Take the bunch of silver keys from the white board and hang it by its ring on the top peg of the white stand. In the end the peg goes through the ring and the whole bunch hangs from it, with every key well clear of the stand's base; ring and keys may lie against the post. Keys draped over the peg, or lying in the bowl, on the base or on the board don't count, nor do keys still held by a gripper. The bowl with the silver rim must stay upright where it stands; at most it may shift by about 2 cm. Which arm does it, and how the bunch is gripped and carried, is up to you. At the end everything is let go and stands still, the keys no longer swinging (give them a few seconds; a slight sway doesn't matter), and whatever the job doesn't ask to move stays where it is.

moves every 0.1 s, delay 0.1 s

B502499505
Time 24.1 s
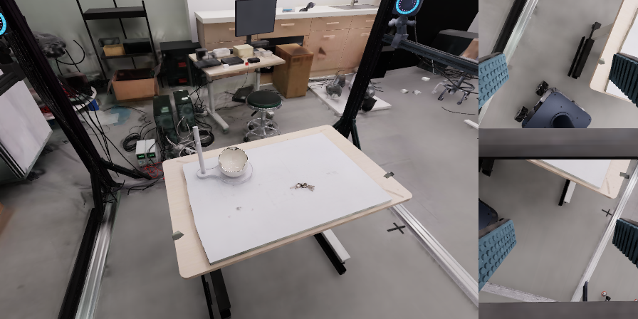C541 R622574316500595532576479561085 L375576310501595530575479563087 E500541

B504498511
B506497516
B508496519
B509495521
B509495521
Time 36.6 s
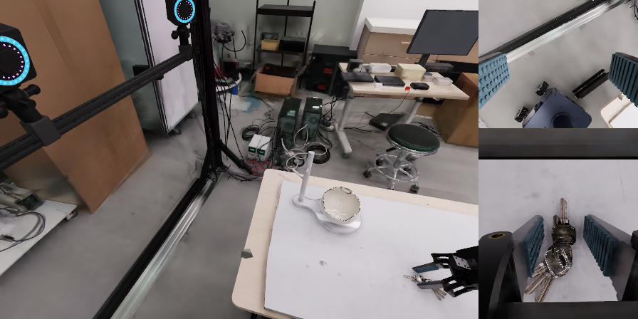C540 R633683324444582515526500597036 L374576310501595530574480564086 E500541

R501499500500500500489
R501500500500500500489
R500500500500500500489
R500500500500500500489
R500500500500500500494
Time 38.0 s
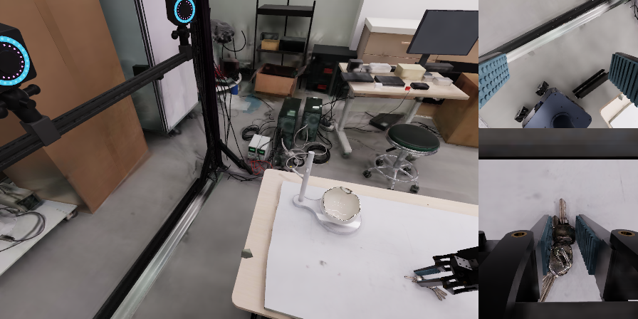C540 R633681324444582515527501596023 L374576310501595530574480564086 E500541

R498477501499501500500
R496469502499502500500
R490462506497505500500
R483458508495507500500
R473456512493511499500
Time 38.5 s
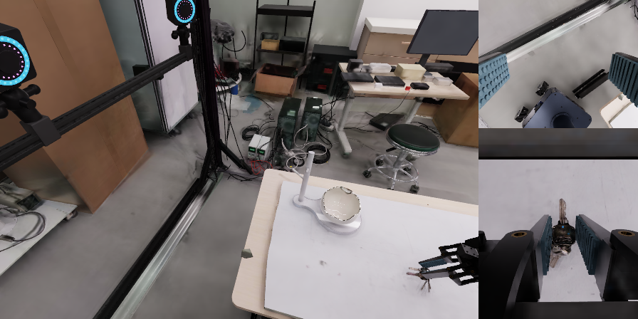C540 R629667325445582514533506594023 L374576310501595530574480564086 E500541

R466456515491514499500
R461457519491517497500
R458458521490519496500
R458459524491520494500
R459460525492522492500
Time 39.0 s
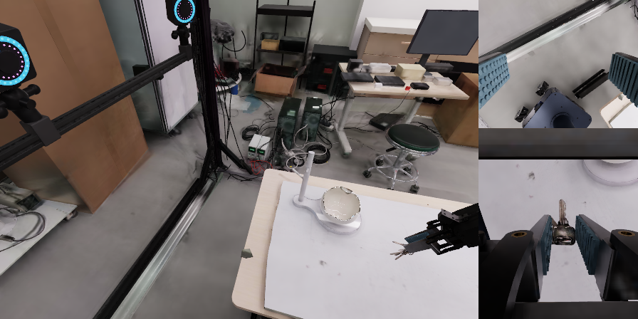C540 R608643334456589515567521571023 L374576310501595530574480564086 E500541

R458463527494523490500
R459465529495524488500
R459469530497526487500
R459473531499527487500
R459478533502528487500
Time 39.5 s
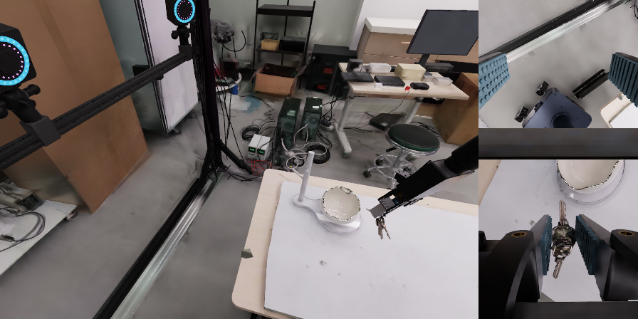C540 R587627348485597521597509524023 L374576310501595530574480564086 E500541

R459483533504529487500
R459489532506529488500
R459494532508529489500
R458500531511528491500
R457503529513527492500
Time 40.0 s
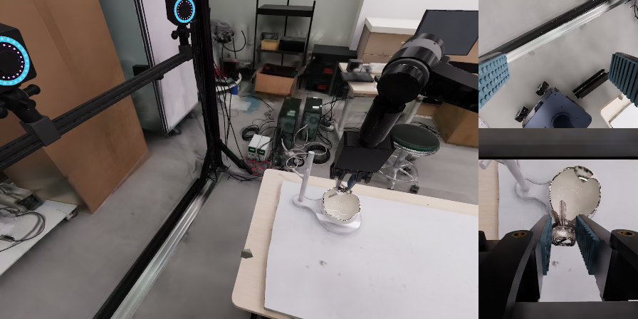C540 R566621366520592533594492465023 L373576310501596530574480564086 E500541

R460505524513525494500
R461505521513523496500
R470505516510517498500
R476504511508512498500
R486502507505507499500
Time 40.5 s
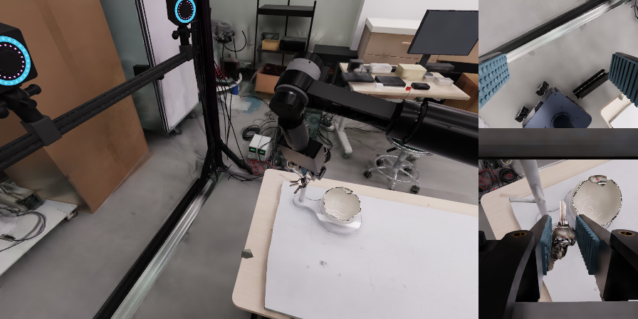C540 R550623375538584540574498433023 L373576310501596530574480564086 E500541

R492501503503503500500
R497500501
hold
hold
hold
